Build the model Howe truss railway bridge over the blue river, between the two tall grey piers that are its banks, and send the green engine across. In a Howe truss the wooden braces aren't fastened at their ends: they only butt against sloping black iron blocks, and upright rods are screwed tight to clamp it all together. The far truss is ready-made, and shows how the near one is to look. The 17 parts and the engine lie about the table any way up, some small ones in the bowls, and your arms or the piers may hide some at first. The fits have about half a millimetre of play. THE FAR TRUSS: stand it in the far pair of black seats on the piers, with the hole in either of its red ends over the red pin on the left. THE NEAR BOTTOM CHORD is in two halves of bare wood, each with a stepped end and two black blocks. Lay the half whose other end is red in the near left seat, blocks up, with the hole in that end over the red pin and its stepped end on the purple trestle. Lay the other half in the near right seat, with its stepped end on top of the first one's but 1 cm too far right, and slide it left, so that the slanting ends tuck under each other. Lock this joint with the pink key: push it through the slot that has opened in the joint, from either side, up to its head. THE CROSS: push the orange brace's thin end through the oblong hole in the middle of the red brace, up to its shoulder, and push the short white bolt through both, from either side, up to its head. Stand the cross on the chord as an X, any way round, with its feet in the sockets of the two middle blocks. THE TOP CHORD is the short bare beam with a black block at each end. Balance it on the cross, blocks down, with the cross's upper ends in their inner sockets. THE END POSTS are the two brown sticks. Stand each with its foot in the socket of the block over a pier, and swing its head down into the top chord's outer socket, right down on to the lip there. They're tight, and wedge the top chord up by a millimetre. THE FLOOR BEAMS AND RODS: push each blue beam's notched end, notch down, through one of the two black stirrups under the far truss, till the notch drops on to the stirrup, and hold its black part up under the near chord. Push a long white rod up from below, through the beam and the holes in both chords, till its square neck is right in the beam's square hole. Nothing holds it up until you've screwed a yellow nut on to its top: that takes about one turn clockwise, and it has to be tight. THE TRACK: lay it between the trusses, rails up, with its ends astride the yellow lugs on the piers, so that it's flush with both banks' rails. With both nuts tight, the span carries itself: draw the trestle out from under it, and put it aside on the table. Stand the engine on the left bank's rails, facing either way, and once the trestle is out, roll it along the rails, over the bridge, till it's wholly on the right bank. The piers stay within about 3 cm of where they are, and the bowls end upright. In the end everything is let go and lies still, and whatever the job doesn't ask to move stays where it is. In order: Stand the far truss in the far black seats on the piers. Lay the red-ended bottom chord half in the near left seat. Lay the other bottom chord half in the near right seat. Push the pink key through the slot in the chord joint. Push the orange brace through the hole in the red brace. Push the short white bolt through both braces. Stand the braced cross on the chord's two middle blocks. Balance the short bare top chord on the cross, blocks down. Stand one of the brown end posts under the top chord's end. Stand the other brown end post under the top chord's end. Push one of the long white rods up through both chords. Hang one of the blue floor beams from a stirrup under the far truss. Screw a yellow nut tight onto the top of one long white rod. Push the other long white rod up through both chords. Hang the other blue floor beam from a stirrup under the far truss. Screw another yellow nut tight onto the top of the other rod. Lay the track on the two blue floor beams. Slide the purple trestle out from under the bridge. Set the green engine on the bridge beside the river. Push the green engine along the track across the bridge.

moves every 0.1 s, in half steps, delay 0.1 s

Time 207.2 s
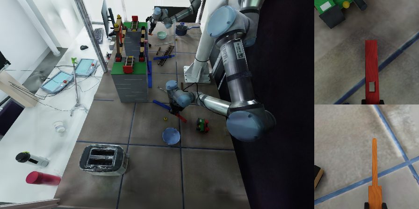C555 R478738702469594515544500590019 L539737394516598493426507433020

L434454680561618553490
L437434696563624561490
L445410707566624568490
L454388711564622577490
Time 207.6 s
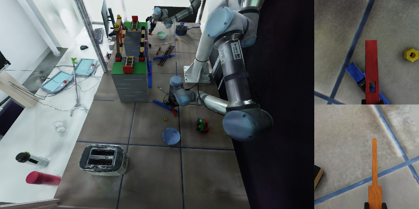C555 R478738702469594515544500590019 L530732416496599516402500478020

L465366708565618583490
L477346700563610589490
L488330685563600593490
L497322664559588593490
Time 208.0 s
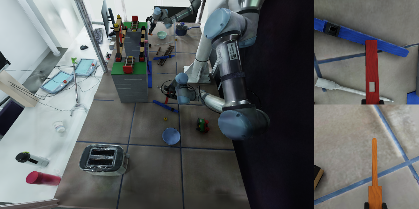C555 R478738702469594515544500590019 L526718437481588544406471518020

L504318642557576589490
L508324616553562583490
L511336592548550575490
L514354569542538566490
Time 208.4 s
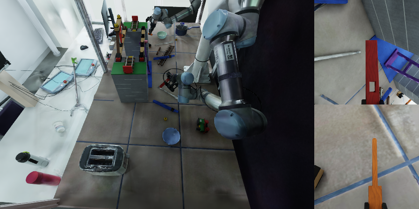C555 R478738702469594515544500590019 L526695457471562573437430534020

L513380549533528554490
L510412534524518539490
L507442522515512525490
L505466512509506514490
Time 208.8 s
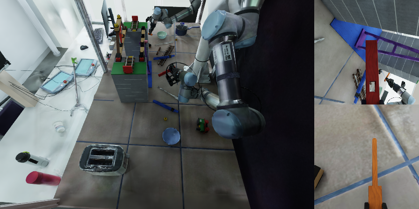C555 R478738702469594515544500590019 L528681462469545583457415530020

L502482508506504508490
L502490504
L502496504
hold
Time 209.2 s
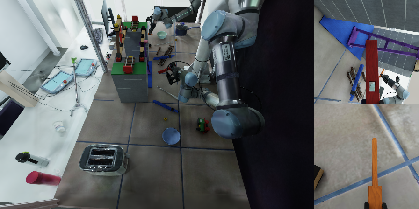C555 R478738702469594515544500590019 L528679463469543585461413529020

hold
hold
L498500506500500502490
L493492520507504510490
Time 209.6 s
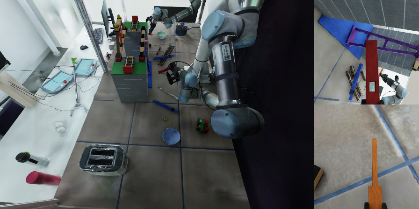C555 R478738702469594515544500590019 L528679463469542585461412529020

L484480545513508521490
L476466573524512537490
L468450602533514552490
L463432626542514566490
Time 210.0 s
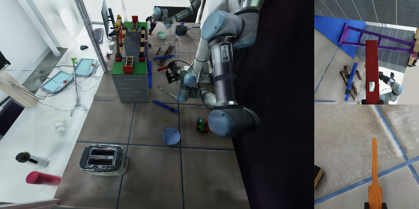C555 R478738702469594515544500590019 L526677468468535588469408525020

L460412644550512577490
L459394657557506585490
L461378660561500591490
L463366656565490591490
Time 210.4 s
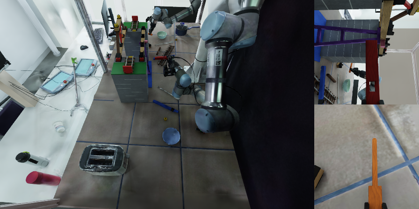C555 R478738702469594515544500590019 L522668485467506594500400507020

L466358648567482588490
L471356636567474582490
L475358622564468575490
L478364607562464565490
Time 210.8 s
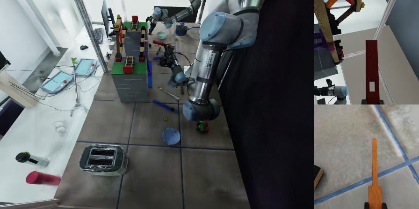C555 R478738702469594515544500590019 L517651503467468589537409481020

L481376589555464555490
L484392573548466543490
L489412557540470532490
L492436540529478522490
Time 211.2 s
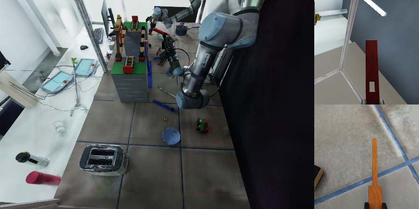C555 R478738702469594515544500590019 L515636515466440573561427468020

L495460524519484513490
L497476514510492507490
L498488506504496504490
L498494504
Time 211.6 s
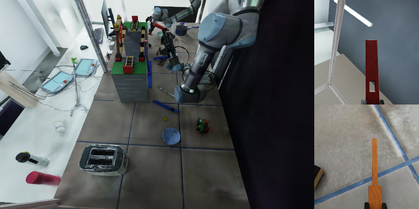C555 R478738702469594515544500590019 L514630519466431564568435466020

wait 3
R500498498
R499492488496502504490
R499486474492506508490
R498474456489510515490
